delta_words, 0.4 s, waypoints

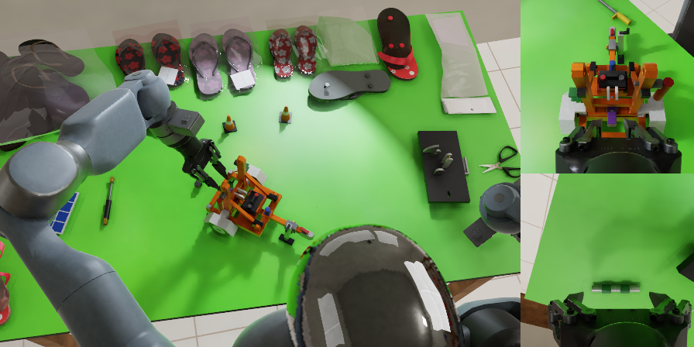R 586 1171 456, 42 87 27, -56 1 83, 91. L -89 1103 519, 45 87 -22, -46 2 -89, 31. Camera 1206, 0 90 44, 100 0 0

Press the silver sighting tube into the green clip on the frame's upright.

R right 11 down 22 away 8 ccw 1 open 1 L right 0 tipaway 0 open 1
